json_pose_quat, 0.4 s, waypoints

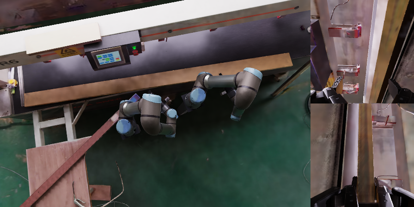R 111 -611 28, 99 14 -1, 1 1 100, 29. L 202 23 56, 94 35 -2, -1 -3 -100, 81. Camera -140 110 1701, 14 -6 -99, -38 -92 0
{"right": {"position": [0.111, -0.611, 0.028], "rotation": [0.463, 0.463, 0.540, 0.529], "gripper": 0.029}, "left": {"position": [0.202, 0.023, 0.056], "rotation": [0.570, -0.592, 0.398, -0.407], "gripper": 0.081}}

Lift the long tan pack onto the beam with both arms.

{"right": {"position": [0.109, -0.620, 0.044], "rotation": [0.468, 0.459, 0.540, 0.528], "gripper": 0.000}, "left": {"position": [0.205, 0.024, 0.052], "gripper": 0.080}}
